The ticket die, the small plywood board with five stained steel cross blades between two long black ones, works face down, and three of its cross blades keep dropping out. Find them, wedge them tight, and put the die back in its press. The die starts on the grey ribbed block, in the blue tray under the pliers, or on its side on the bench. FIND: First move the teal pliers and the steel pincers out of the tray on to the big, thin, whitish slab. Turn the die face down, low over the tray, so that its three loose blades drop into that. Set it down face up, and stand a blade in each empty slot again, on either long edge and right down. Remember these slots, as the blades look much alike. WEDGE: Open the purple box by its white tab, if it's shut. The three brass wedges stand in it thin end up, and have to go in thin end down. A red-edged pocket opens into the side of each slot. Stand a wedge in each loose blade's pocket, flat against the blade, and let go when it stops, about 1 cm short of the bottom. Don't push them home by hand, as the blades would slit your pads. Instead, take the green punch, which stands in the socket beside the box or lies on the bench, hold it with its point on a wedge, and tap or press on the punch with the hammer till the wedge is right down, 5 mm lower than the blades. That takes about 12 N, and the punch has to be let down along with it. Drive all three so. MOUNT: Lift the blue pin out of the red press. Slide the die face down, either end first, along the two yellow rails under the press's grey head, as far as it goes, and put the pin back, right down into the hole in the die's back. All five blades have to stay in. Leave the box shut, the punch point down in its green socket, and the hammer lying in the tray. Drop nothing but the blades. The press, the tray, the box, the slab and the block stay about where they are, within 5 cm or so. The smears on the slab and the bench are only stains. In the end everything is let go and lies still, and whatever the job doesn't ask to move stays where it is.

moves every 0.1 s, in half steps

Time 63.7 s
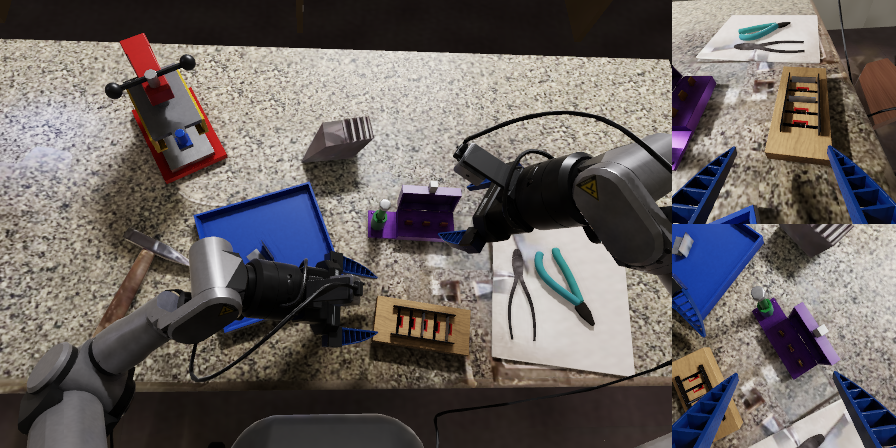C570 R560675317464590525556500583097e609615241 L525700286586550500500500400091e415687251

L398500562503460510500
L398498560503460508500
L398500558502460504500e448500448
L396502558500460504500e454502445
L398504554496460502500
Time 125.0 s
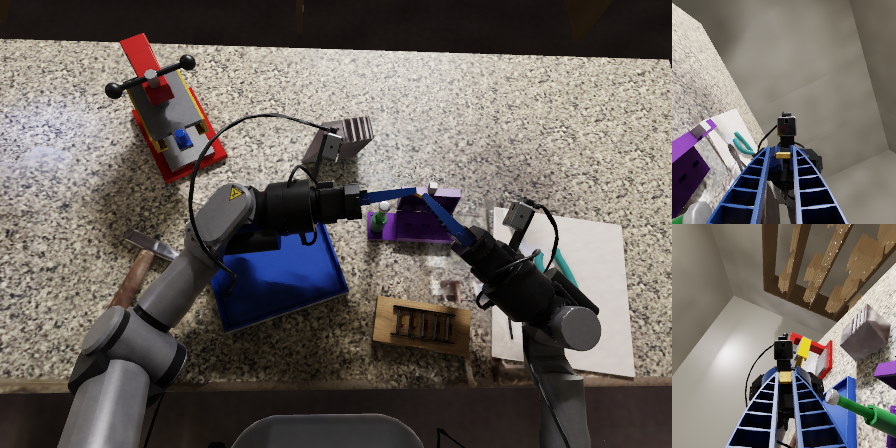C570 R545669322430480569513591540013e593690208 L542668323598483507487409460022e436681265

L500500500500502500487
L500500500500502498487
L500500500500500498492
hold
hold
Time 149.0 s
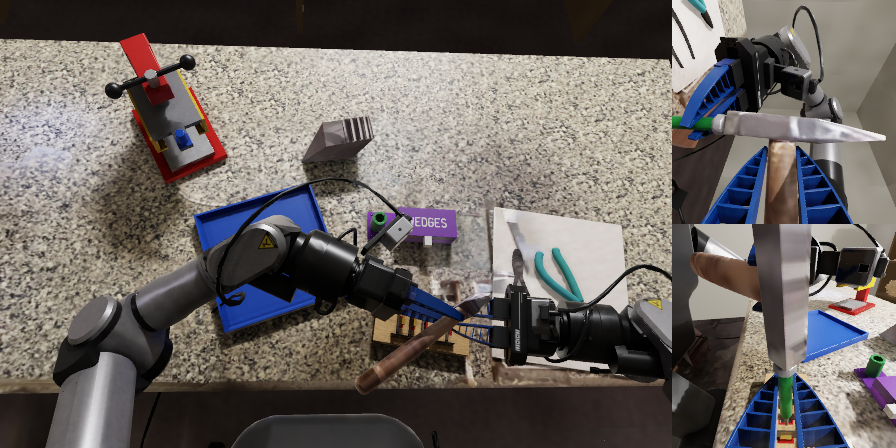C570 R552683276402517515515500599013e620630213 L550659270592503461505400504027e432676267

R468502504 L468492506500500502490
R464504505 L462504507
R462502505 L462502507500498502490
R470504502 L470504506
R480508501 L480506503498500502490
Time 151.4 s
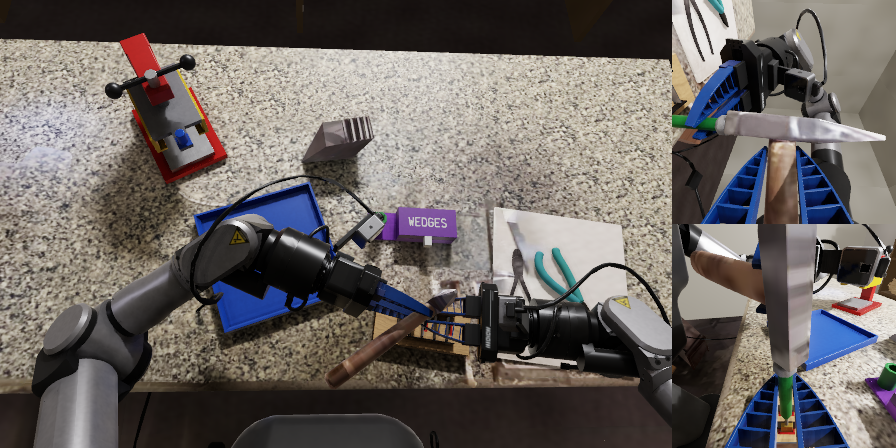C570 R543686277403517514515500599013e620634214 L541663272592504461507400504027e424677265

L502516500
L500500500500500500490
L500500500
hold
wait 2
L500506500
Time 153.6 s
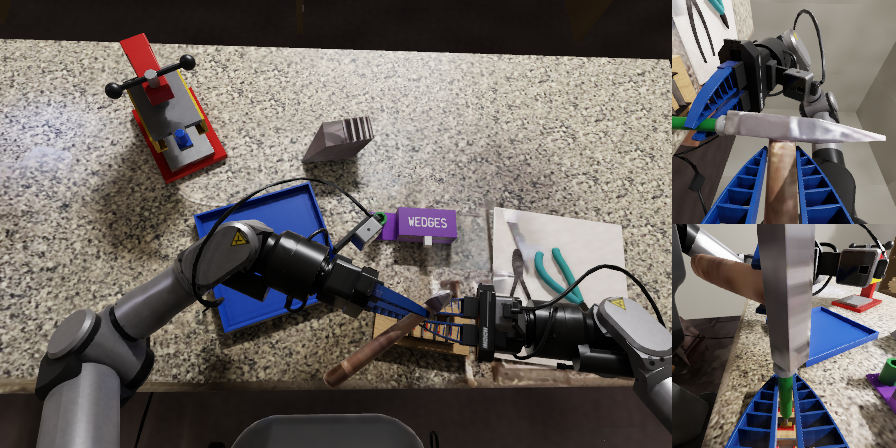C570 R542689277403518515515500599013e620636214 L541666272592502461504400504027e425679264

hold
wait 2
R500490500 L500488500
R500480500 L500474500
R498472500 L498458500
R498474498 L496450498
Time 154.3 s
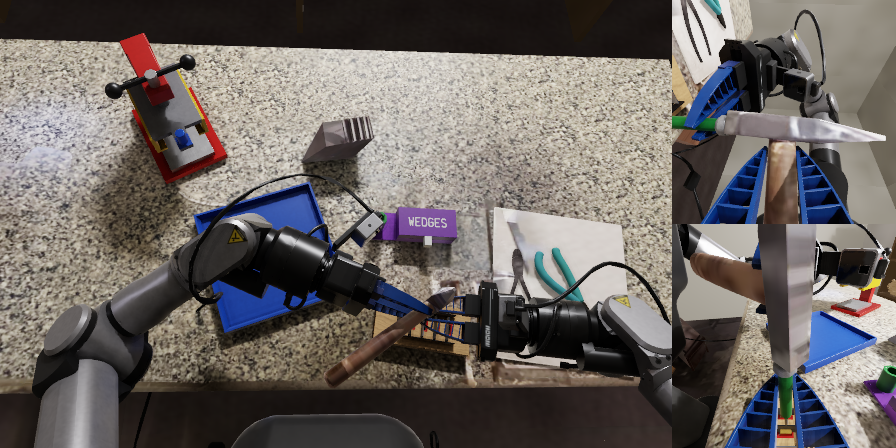C570 R542684278403517515515500599013e620634214 L541661273592504461506400505027e424677265

R486486499 L484468499500500500490
R474498502 L474492500500500502490
R476504502 L478508502
R484506501 L486506499500502502490
R494506500 L494500498
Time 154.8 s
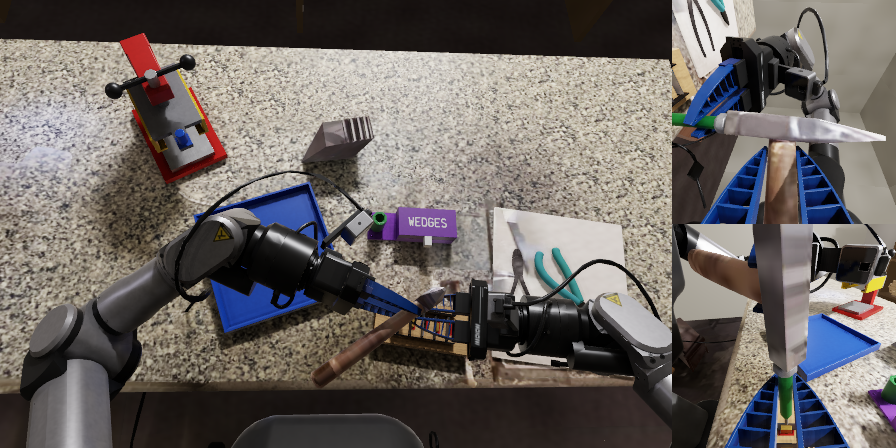C570 R538684278403517515515500599013e620633214 L537661272592506461508400504027e421675265

L498496500
L500494500
L500494500
L500494500
L500494500
L500494500
L500494500
L500496500
hold
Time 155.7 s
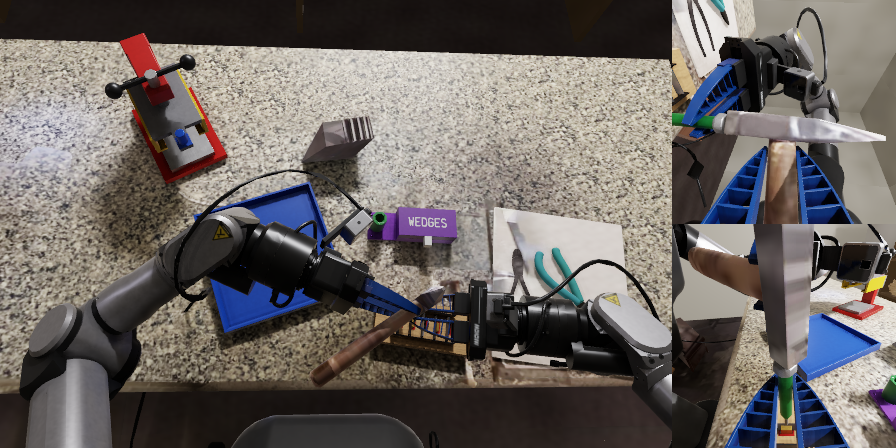C570 R538684278403518515515500599013e620633214 L536660273592506461508400504027e421675265

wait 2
R500502500 L500502500
R500506500 L500504500
R500506500 L500508500
R500504502 L500508500
R500504502 L500510498
R500506502 L500510498
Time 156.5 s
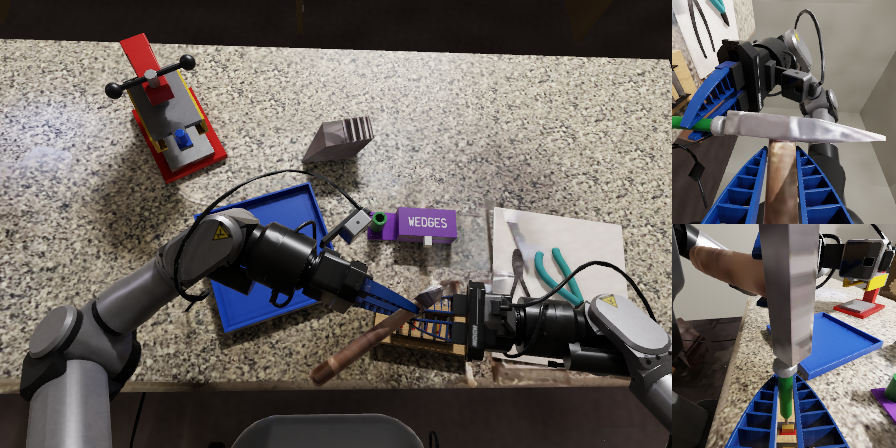C570 R537685278403517514515500599013e620635214 L536661273592505461508400504027e421676265

R502506502 L500512498
R502504502 L502510498
L502510498
L500510498
L500512498
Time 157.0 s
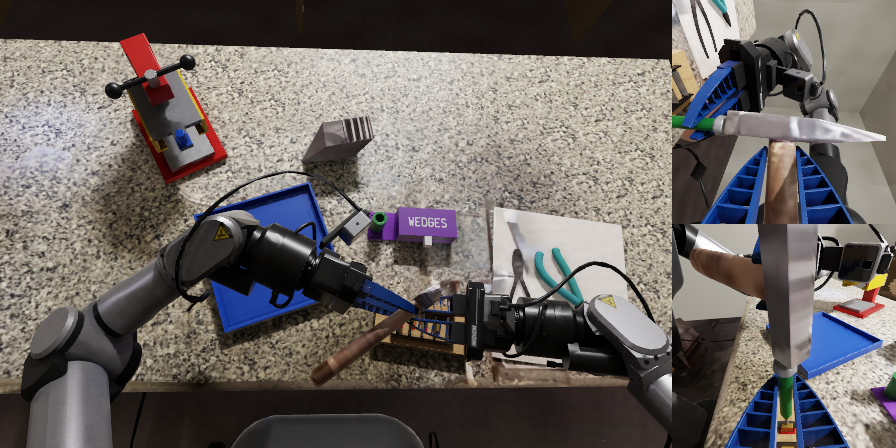C570 R537686278403517515515500599013e620635214 L536663273592505461507400504027e421676264

L500510498
L502510498
L502512498
L502514498
L500512498
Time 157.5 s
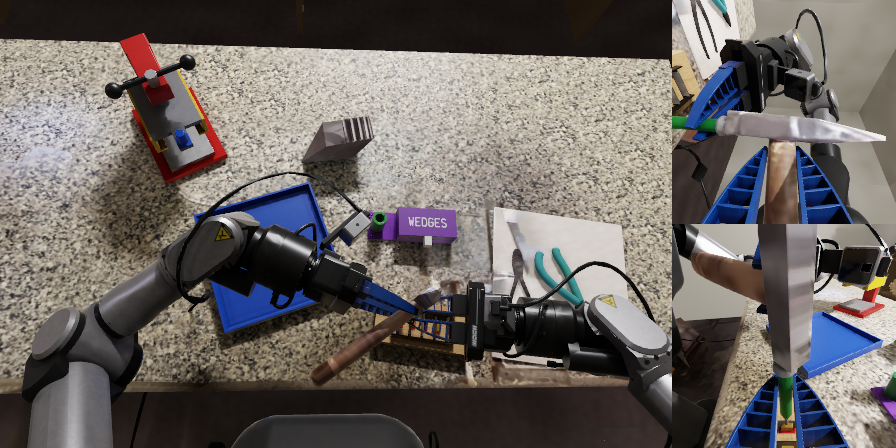C570 R537686278403517514515500599013e620635214 L536663273592505461507400504027e421677264

L500514498
L500500500500500500490
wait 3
L500506500
L500508500
L500510500
L500514500
R500502500 L500516500
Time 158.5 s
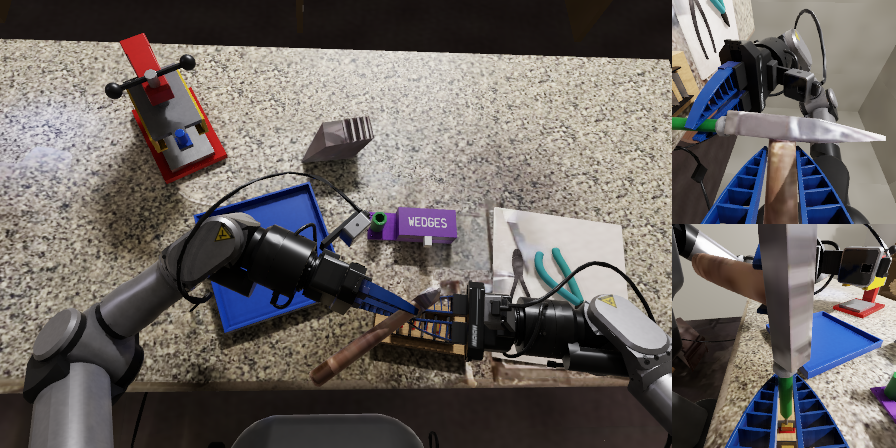C570 R537686278403517514515500599013e620636214 L536663273592504461506400504027e421678264

R500504500 L500518500
R498506500 L500520500
R498506500 L498520498
R500506500 L498520498
R500506498 L500520498
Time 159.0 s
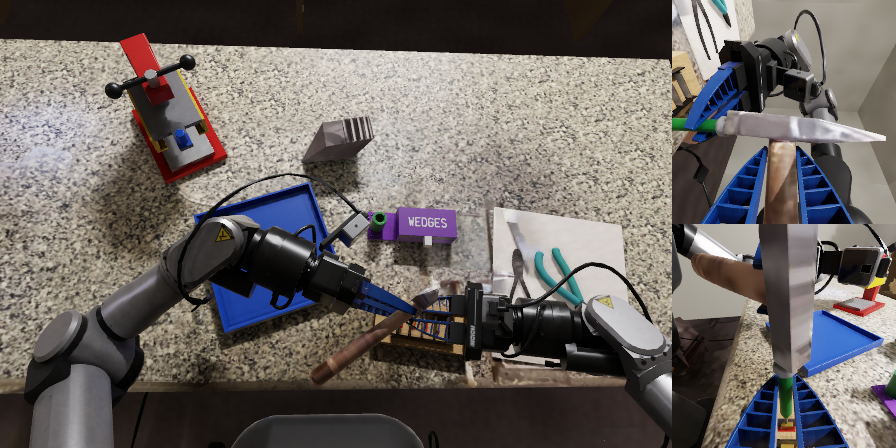C570 R537688278403517515515500599013e620637214 L536665273592503461505400504027e421678263

R500506498 L500520498
R500506498 L500522498
L500524498
L500524498
L498522500
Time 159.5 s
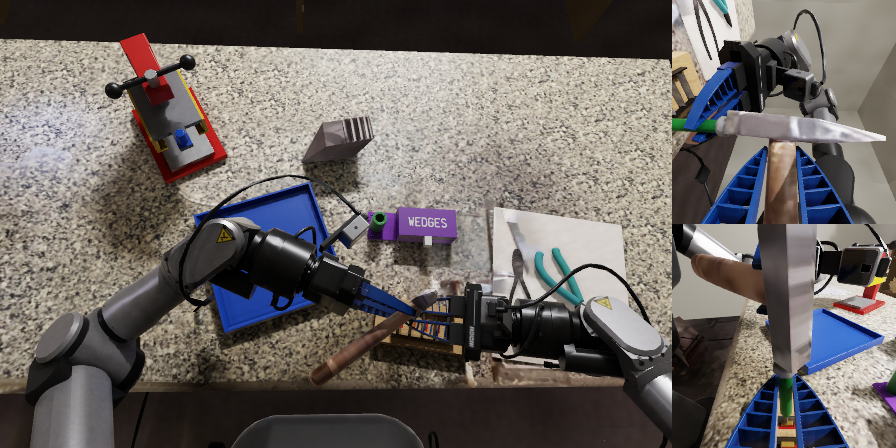C570 R537689278403518515515500599013e620638214 L536666273592503461505400504027e421679263

L498526500
L500528500
R500500500 L500500500500500500490
hold
hold
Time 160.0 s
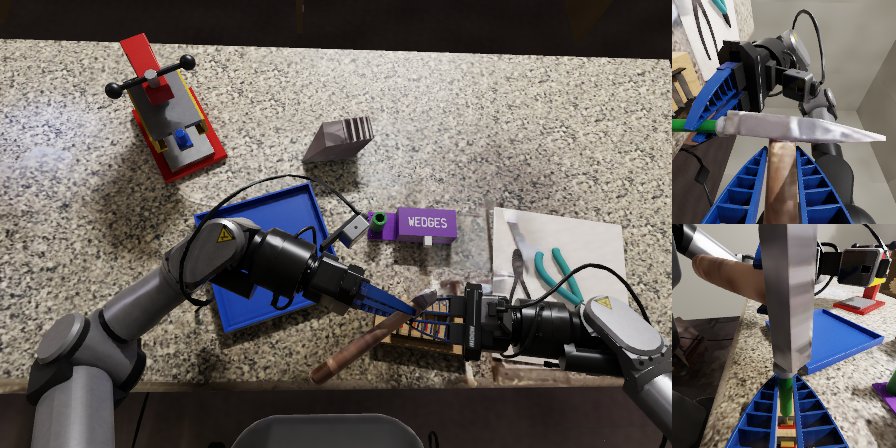C570 R537689278403517515515500599013e620638214 L536666273592502461504400504027e422679263

L500504500
L500504500
R500490500 L500484500
R500482500 L500466500
R500476500 L491462509510502503490
R500476498 L483472517519502507490
R495480516500502498490 L465510543537504517490
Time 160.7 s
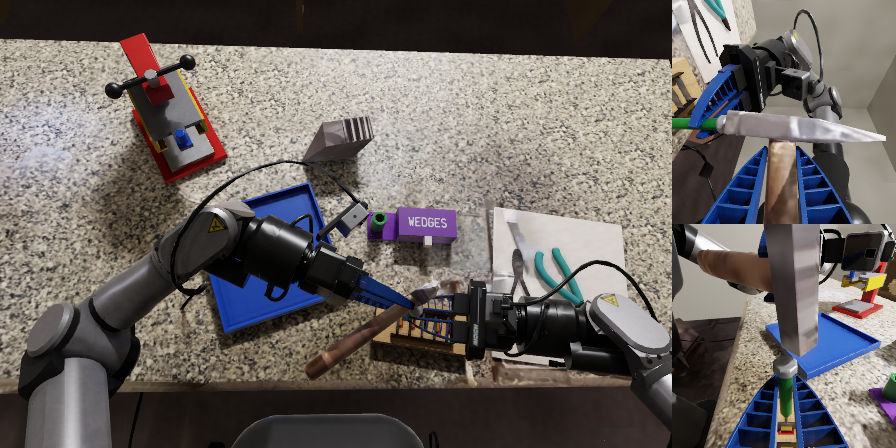C570 R538685279403518515515500599013e620635215 L533661275591511460509401493027e420673266

R493484535 L450544560552506524490
R488484559502504500490 L443556572556504528490
R486484577502506500490 L445554568556506528490
R482482586 L445556566556506528490
R483480590504504500490 L443558566556506528490
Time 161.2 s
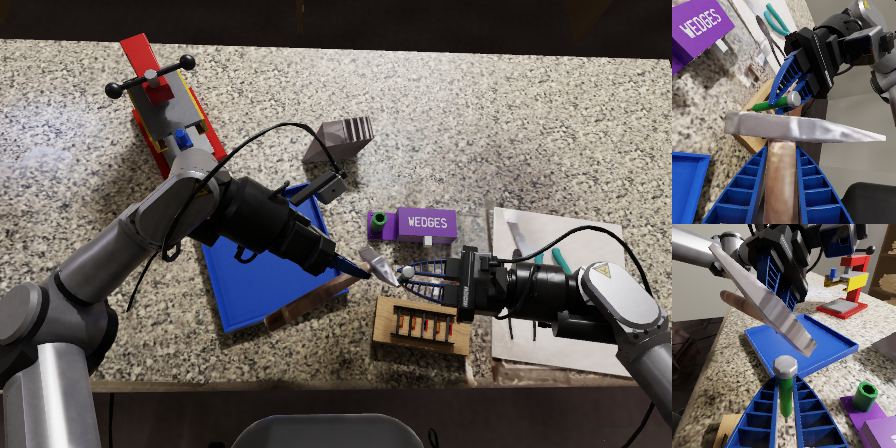C570 R535682295404520518519501598013e618642222 L519676292581551471529421446027e416659271

R483480590502506500490 L441558567556506528490
R483480590502506500490e478542554 L443558568556506530490e472452500
R481480590502506500490e474540556 L443558566558506530490e468456496
R480476588504506500490 L441558567558506530490
R484480577 L442558562556506528490
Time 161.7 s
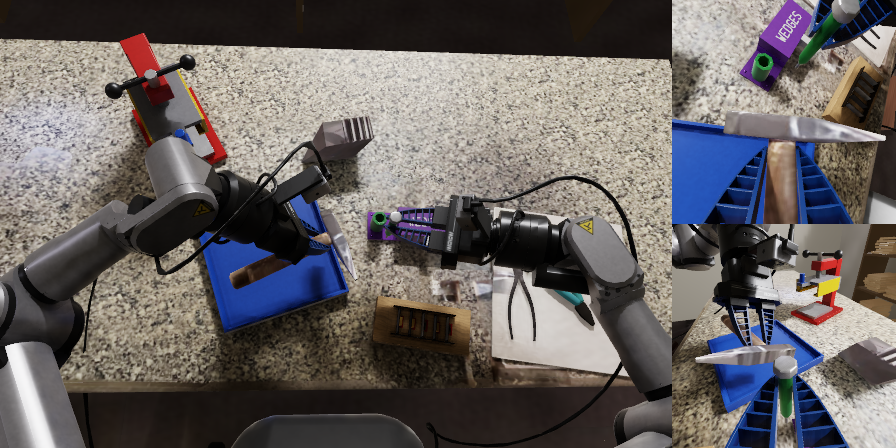C570 R531680316405521524524500597013e612651236 L504691310564577502540469414027e410651271

R485484569502504500490 L444554562554508526490
R490496551 L455552547542506521490
R492508533 L465550537531504518490
R495516514 L481538517517502509490
R496512504 L492530505
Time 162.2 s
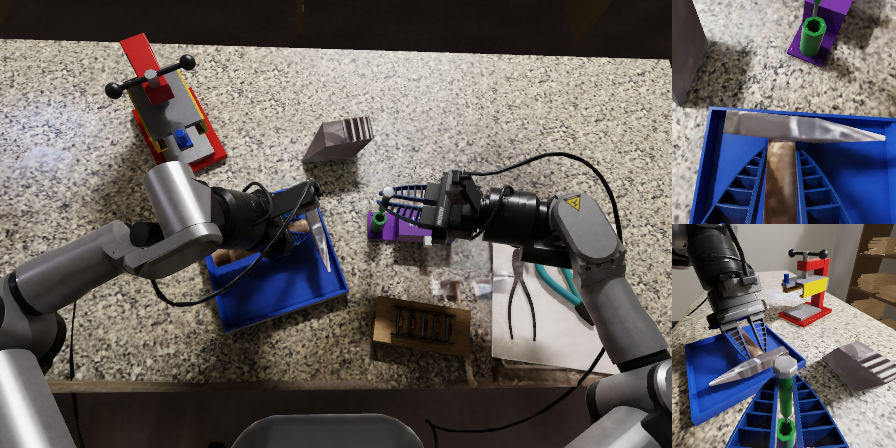C570 R529681326406522525526500597013e607654244 L496702320553582523539500408027e406651268

R500506500 L498516500
L498506500
hold
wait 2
R502510496 L498506502
R504524496 L498512502
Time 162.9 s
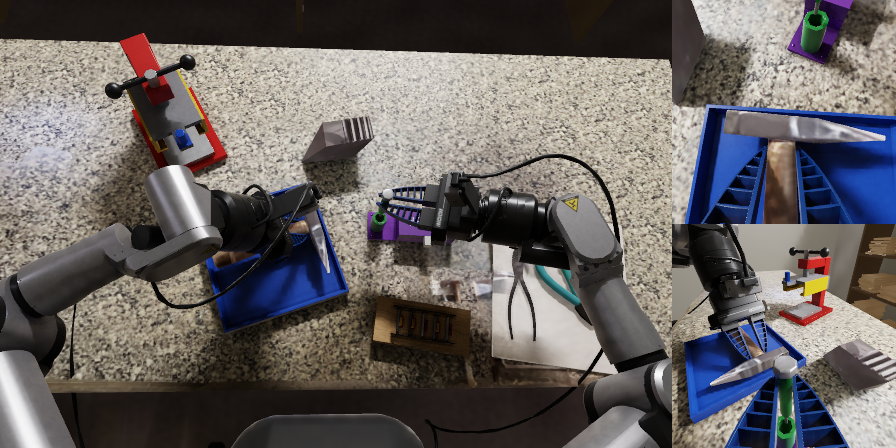C570 R529683326406521525526499597013e607655244 L496704320553582523539500408027e405652268

R502534498 L498518500
R500538500 L498520500
R500540498 L498520500
R502538498 L498520500
R502530500 L498516500
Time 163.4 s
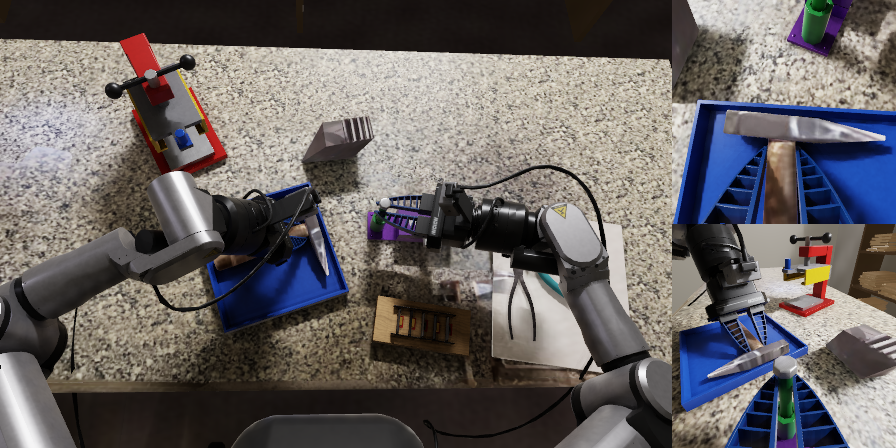C570 R529691325406521525526500597013e605659244 L496708320553582523539500408027e405654267

R500524500 L498512500
R500512500 L498508500
R500506500 L498506500
L498504500
L498504500
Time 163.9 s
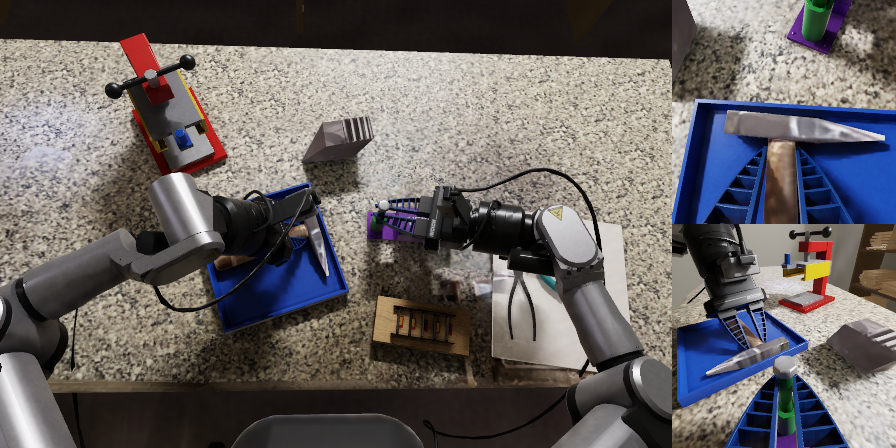C570 R529694325406521525526500597013e604660244 L496708320553582523539500408027e405654267

hold
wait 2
R500500500498502500524 L500502500500500500519
R500500500498502500524 L500502500500500500519
R502500500500500500519 L500502500500500500516
hold
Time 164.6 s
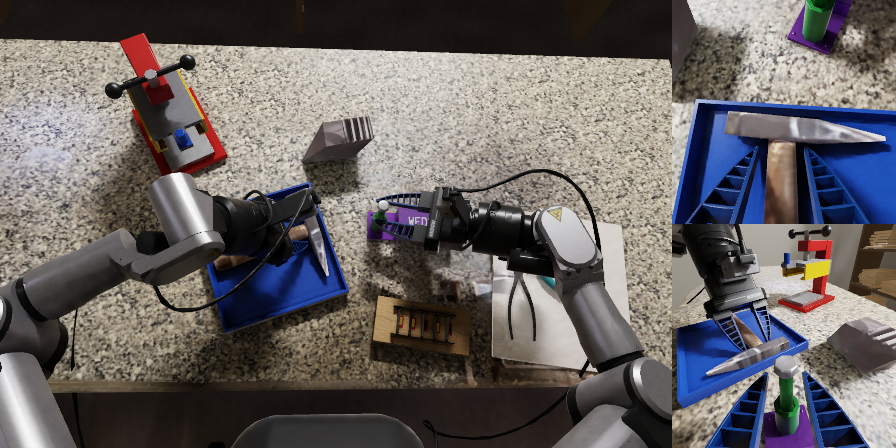C570 R529694325406521526526500597035e605660244 L496709320553582523539501408045e405654267

hold
hold
hold
R504496500 L494480498
R506496498 L490458497
R512496497 L512448477502508498500
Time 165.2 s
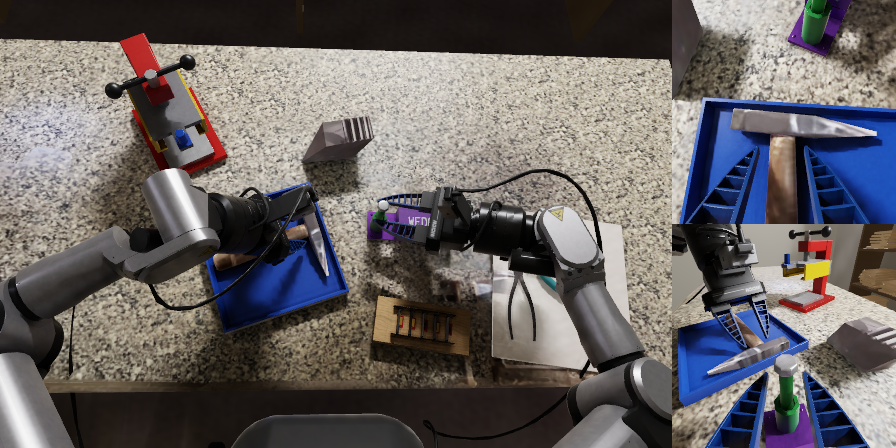C570 R530694325406521525526501597035e605660244 L495704319553582522538500408045e405653267

R518494497 L535456455502516496500
R520494497 L565480429501524492500
R522496496 L584496416503530490500
R522496496 L591506405503536488500
R522496496 L589506407501536488500e539546507
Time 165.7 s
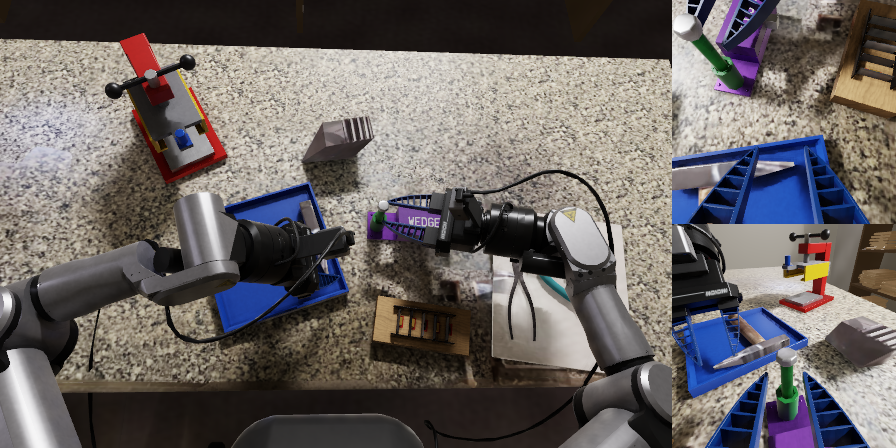C570 R534692324405521525526500597035e606659243 L513701300563577510515501401045e409655269

R520496497 L590506409499536486500e547548509
R518496497 L592500411499536484500
R514498499 L577500424499532488500
R510498499 L563502435497528490500
R508498499 L543502457498518494500
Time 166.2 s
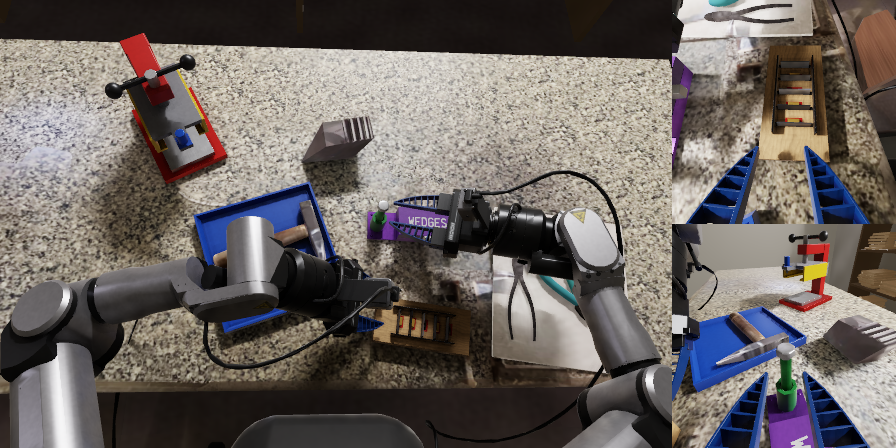C570 R537692323406521525526500597035e607658242 L532702281571570490487500401045e420664271

R508498499 L528500472500510496500
R506500500 L513500487
R504500500 L504500496
hold
hold
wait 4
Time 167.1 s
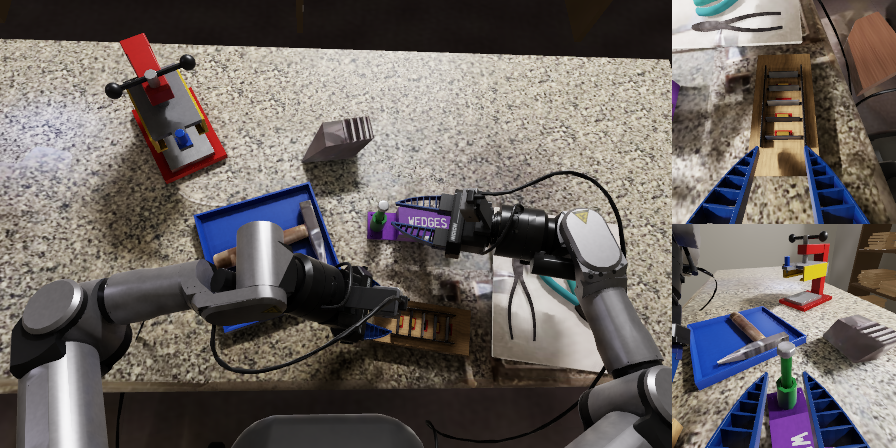C570 R537692323406521525526500597035e607658242 L535702279572569488484500401045e422665271

L500500498500500500540
L500500498500500500540
L500500500500500500540
L500500502500500500523
L500500502500500500511
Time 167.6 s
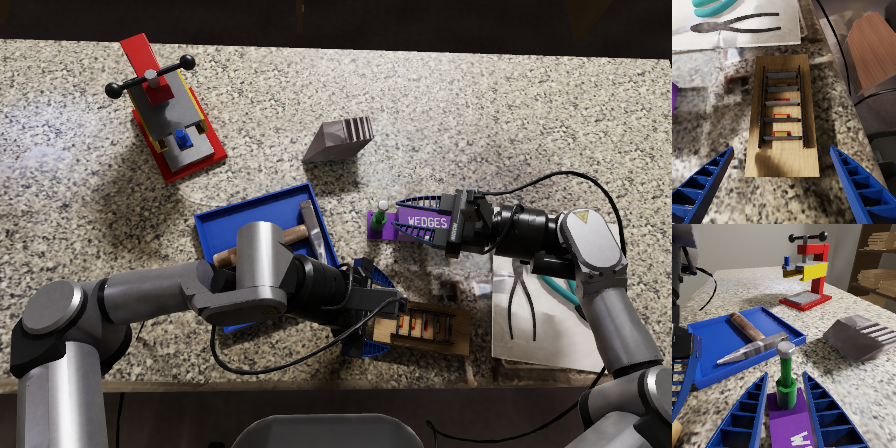C570 R538692323406521525526500597035e607658242 L535702278572568488483501401097e422665271

hold
hold
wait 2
L506514500
L510526497
L514538495
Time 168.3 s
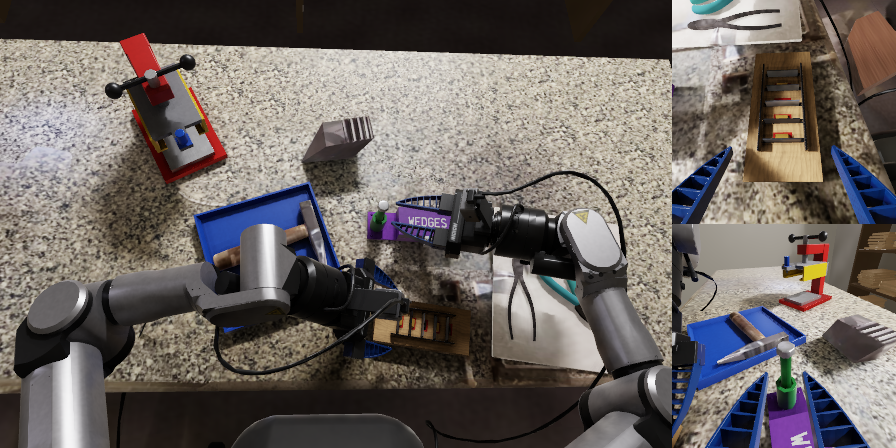C570 R538692323406521525526500597035e607658242 L536705278572568488483501401099e423666271

L514538495
L510530495
L508522497
L504512500
L502506498
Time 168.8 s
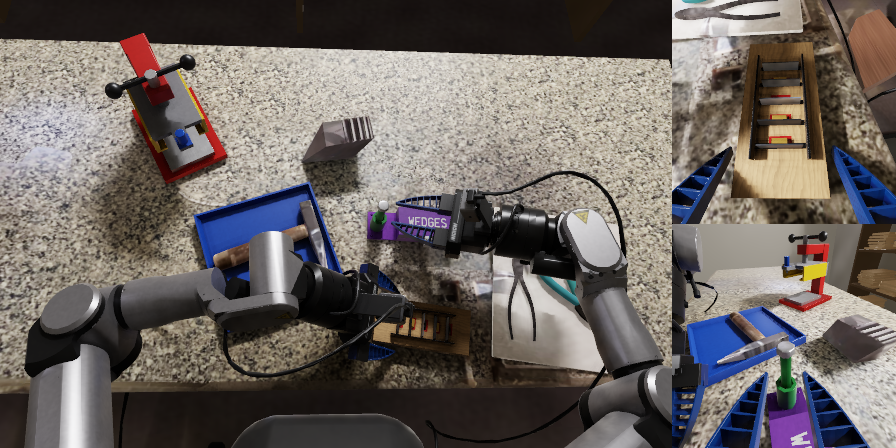C570 R538692323406521525526500597035e607658242 L538710278572568488483500401099e425669270

hold
hold
R500500500500500500540 L500502500500500500460
R500500500500500500540 L500502500500500500460
R500500500500500500540 L500502500500500500460
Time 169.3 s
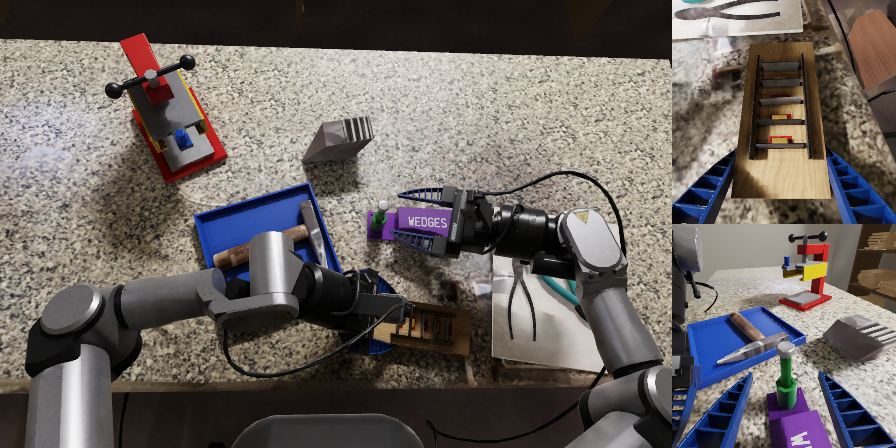C570 R538692323406521525526500597073e607658242 L538710278572568488483501401080e425669270

R500500500500500500532 L500502500498500500460
R500500500500500500520 L500502500498500500460
R500500500500500500508 L500502500500500500460
hold
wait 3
R498490498492500503500 L498482500
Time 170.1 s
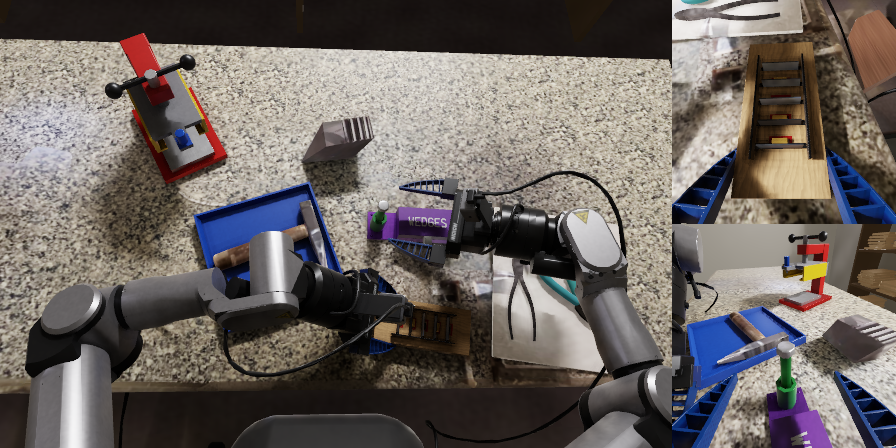C570 R538691323406521525526502596099e607658242 L538710278572568488483500401080e425669270

R494482494482500503500 L498464500
R485466489470500506500 L487440515512506495490
R479454486463500509500 L478426530523510490490
R477446482457498509500 L456430555539516485490
R476444480451498512500 L441434567553522480490
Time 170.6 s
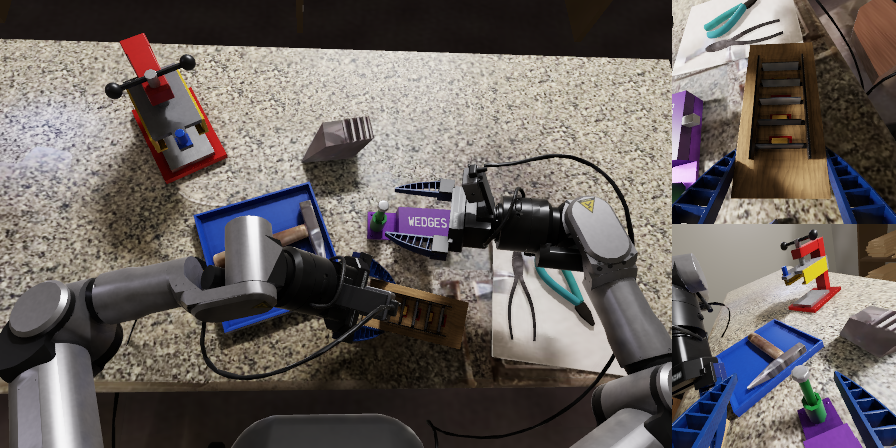C570 R534682320404521519526536590099e608652243 L531697285575566494473523406080e418664270

R476442480451500514500 L431440575555522480490
R478446478451500514500 L433440573555522480490e437504465
R482450475451500518500 L437436573555520478490e445512464
R484454475453500519500 L437434573552520476490
R488460473453502521500 L439428573552518476490
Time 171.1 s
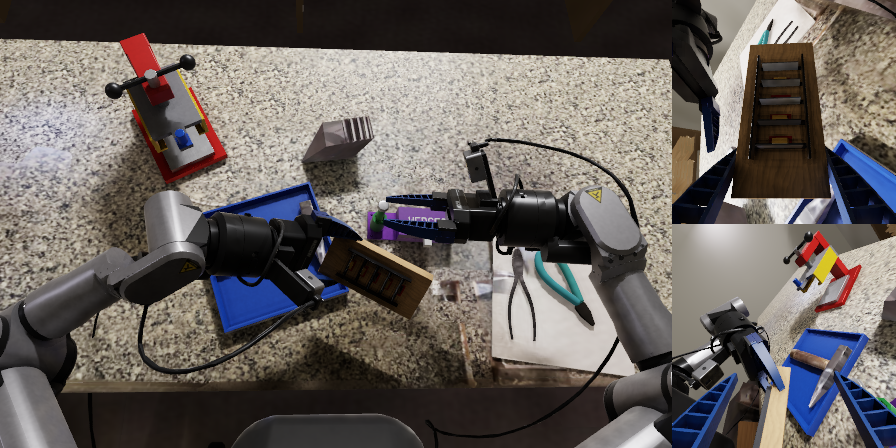C570 R529668315402512513518576563099e609647243 L515683302586550506464570438080e403664262

R492462471454502523500 L439424571552516474490
R496472470454504523500e512512473 L445416566554516472490
R496474470454506525500e516512467 L447414564552514472490
R498472472458506525500 L452408560552512472490
R500480472461504521500 L456408555550512470490
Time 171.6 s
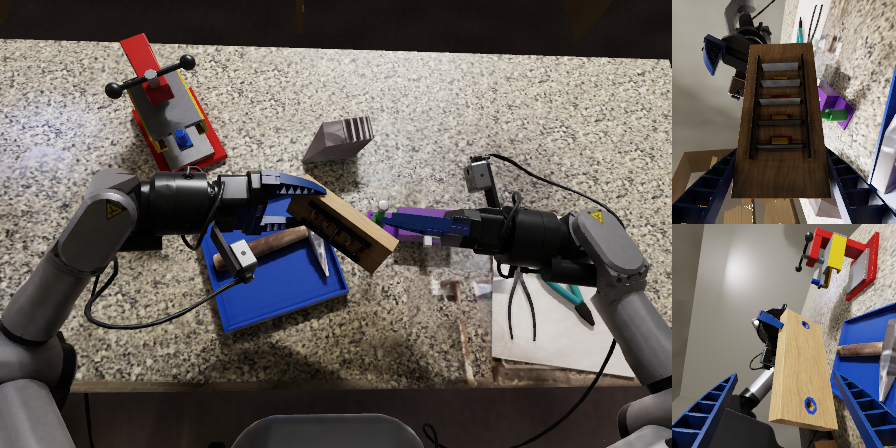C570 R528659308401495516500596527099e613648237 L501664318596525511476596486080e402669258

R498484478469504518500 L463420545540510475490e533518514
R499488482475504514500 L469432538533508480490
R499492488483502509500 L480446526525506484490
R499494490488500507500 L487460517515504489490
R500496494494500502500 L496476506508502493490
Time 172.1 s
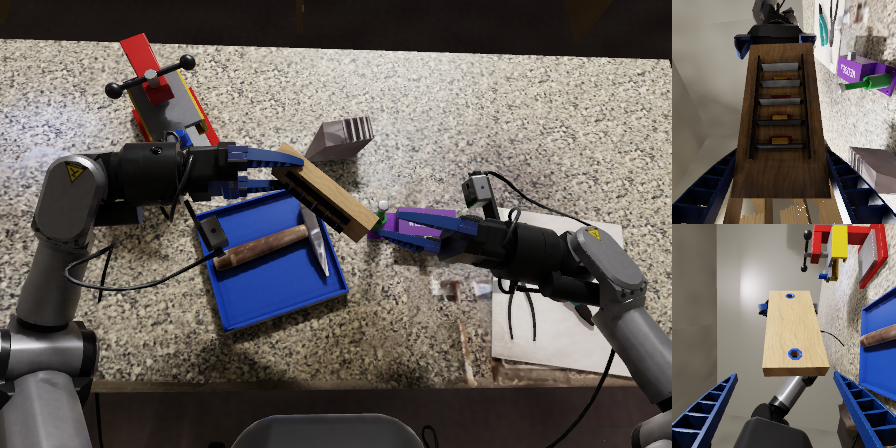C570 R528656304403488519490599510099e615647233 L496653325599511509488599509080e407671261

L498484502
L500488500
L500488500
L500488500
L500488500
L500488500
